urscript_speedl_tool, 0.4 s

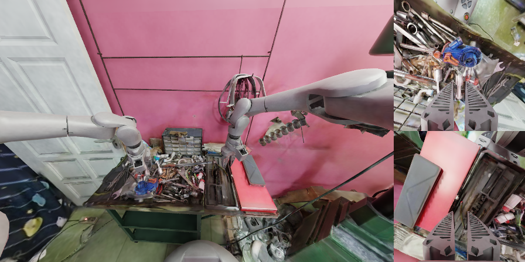R 193 550 502, 0 100 9, -92 4 -40, 39. L -308 529 455, -11 96 24, -90 0 -43, 33. Base. Camera 649, 0 50 86, 100 0 0

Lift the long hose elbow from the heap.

speedl(in_tool([0.000, 0.000, 0.000, 0.00, 0.00, 0.00]), a=5) # right
rq_move(171) # right
speedl(in_tool([0.006, 0.003, 0.051, 0.00, 0.01, 0.02]), a=5) # left
rq_move(184) # left
set_base([0.000, 0.000, 0.000])
